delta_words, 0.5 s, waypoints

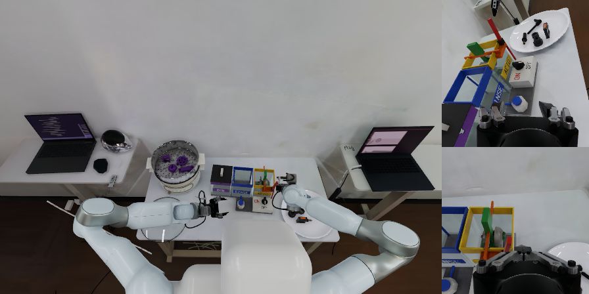R 320 1087 627, 6 77 64, 100 0 -10, 0. L 20 1128 523, 66 64 40, 11 44 -89, 66. Camera 1339, -1 77 64, 100 1 0

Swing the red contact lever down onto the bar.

R left 3 down 11 away 10 tipaway 0 L right 0 open 1
